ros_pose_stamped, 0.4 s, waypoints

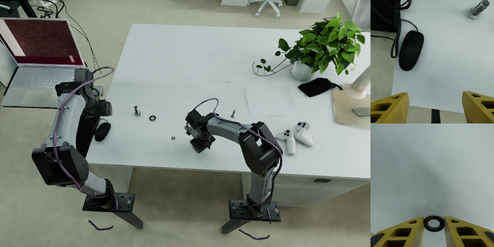R 265 -78 43, 6 5 -100, 66 -75 0, 18. L 314 363 224, 32 6 -94, 17 -99 0, 50. Camera -186 -18 935, 55 2 -83, 5 -100 1
right_pose: {position: {x: 0.2651, y: -0.0776, z: 0.0426}, orientation: {x: -0.936, y: -0.350, z: -0.034, w: 0.012}}
right_gripper: {position: 0.0184}
left_pose: {position: {x: 0.3141, y: 0.3627, z: 0.2241}, orientation: {x: -0.983, y: -0.083, z: -0.165, w: 0.015}}
left_gripper: {position: 0.0501}

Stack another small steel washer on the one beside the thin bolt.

right_pose: {position: {x: 0.4038, y: -0.1276, z: 0.0444}, orientation: {x: -0.977, y: -0.212, z: -0.005, w: 0.000}}
right_gripper: {position: 0.0133}
left_pose: {position: {x: 0.3139, y: 0.3627, z: 0.2243}, orientation: {x: -0.983, y: -0.083, z: -0.166, w: 0.015}}
left_gripper: {position: 0.0506}
